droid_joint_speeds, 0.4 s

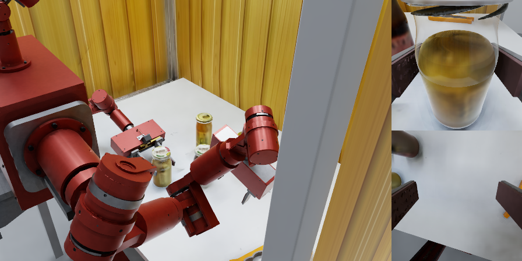R joints 147 -110 -59 -111 -32 149 -40, 368 -263 168, 16 33 -93, 12 -94 -32, 81. L joints -88 -91 119 -109 -61 65 60, 330 11 72, 8 -96 -26, -100 -9 1, 63. Camera -122 -747 815, 50 65 -57, 79 -61 0

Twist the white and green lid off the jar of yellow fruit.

[0.00, 0.00, 0.00, 0.00, 0.00, 0.00, 0.00, 0.14, 0.01, 0.01, 0.00, -0.07, 0.02, 0.02, -0.05, 0.77]
